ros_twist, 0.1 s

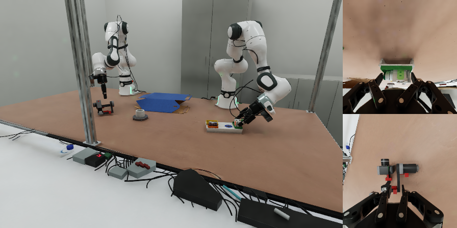R 520 -320 115, 25 34 -91, -63 -65 -42, 36. L 476 674 50, 22 -68 -70, 94 33 -3, 89. Camera 1665 804 487, -85 -41 -32, -43 90 0

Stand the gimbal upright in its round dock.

right_twist: {linear: {x: 0.015, y: 0.024, z: -0.076}, angular: {x: 0.00, y: 0.00, z: 0.00}}
right_gripper: {position: 0.036}
left_twist: {linear: {x: -0.016, y: 0.041, z: 0.071}, angular: {x: 0.00, y: 0.00, z: 0.00}}
left_gripper: {position: 0.089}
